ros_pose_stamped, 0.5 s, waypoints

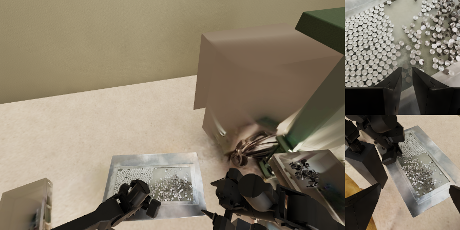R 104 -115 277, 36 66 -66, 88 -48 -1, 86. L 192 127 40, 50 -26 -82, -48 -88 -1, 12. Camera -51 1 847, 67 -2 -74, -4 -100 -2
right_pose: {position: {x: 0.1041, y: -0.1153, z: 0.2769}, orientation: {x: -0.785, y: -0.462, z: -0.354, w: 0.213}}
right_gripper: {position: 0.0860}
left_pose: {position: {x: 0.1924, y: 0.1273, z: 0.0404}, orientation: {x: 0.925, y: -0.237, z: 0.288, w: 0.068}}
left_gripper: {position: 0.0121}

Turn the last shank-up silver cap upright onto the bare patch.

right_pose: {position: {x: 0.1039, y: -0.1154, z: 0.2766}, orientation: {x: -0.785, y: -0.462, z: -0.353, w: 0.213}}
left_pose: {position: {x: 0.2159, y: 0.1197, z: 0.0471}, orientation: {x: 0.971, y: -0.240, z: -0.015, w: -0.005}}
left_gripper: {position: 0.0857}
